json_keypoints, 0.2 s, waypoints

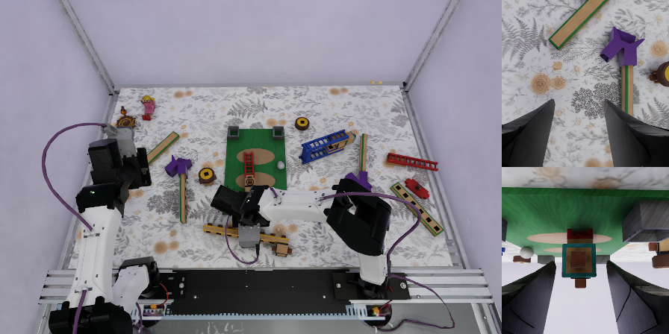R 254 26 56, 48 1 -88, -3 100 -1, 53. L 269 339 172, 76 9 -64, 11 -99 -1, 53. Camera -169 11 944, 51 1 -86, 1 -100 -1
{"right": {"points": [196.3, 24.9, 161.3, 254.9, -10.5, 56.3, 252.4, 62.7, 55.7]}, "left": {"points": [177.1, 328.8, 249.2, 272.5, 302.8, 172.0, 264.7, 375.5, 172.5]}}

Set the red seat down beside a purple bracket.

{"right": {"points": [186.7, 25.3, 183.7, 246.0, -10.9, 79.1, 243.5, 63.0, 78.2]}, "left": {"points": [177.1, 328.8, 249.4, 272.5, 303.0, 172.0, 264.4, 375.8, 172.5]}}
